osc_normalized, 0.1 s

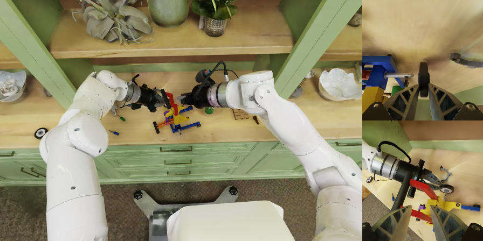R 511 30 219, 44 63 -64, 51 -76 -41, 28. L 624 108 59, 22 -68 -70, 95 31 0, 12. Camera 85 53 809, 50 -2 -87, -5 -100 0

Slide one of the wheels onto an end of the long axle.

[-0.005, 0.021, 0.016, 0.045, 0.089, -0.025, 0.37, 0.000, 0.000, 0.000, 0.000, 0.000, 0.000, 1.00]
